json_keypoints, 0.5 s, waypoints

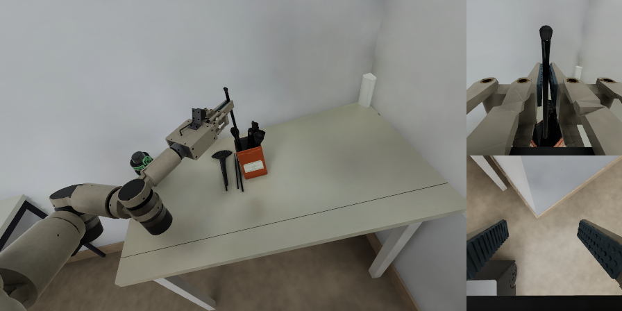R 449 -433 -202, 41 -2 -91, -1 -100 2, 76. L 682 353 304, 99 -7 -8, -7 -100 -1, 7. Base. Head 32 50. Camera 297 22 624, 51 49 -70, 48 -84 -25
{"right": {"points": [400.4, -430.5, -93.0, 449.8, -385.6, -203.5, 449.1, -481.2, -201.3]}, "left": {"points": [563.0, 361.0, 313.5, 681.3, 339.1, 303.8, 683.2, 366.2, 304.1]}, "base": [0.0, 0.0, 0.000], "head": [0.559, 0.869]}

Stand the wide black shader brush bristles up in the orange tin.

{"right": {"points": [400.3, -430.6, -93.0, 449.7, -385.7, -203.5, 449.0, -481.3, -201.3]}, "left": {"points": [558.6, 358.8, 228.2, 677.3, 340.3, 219.1, 678.7, 360.2, 219.2]}}
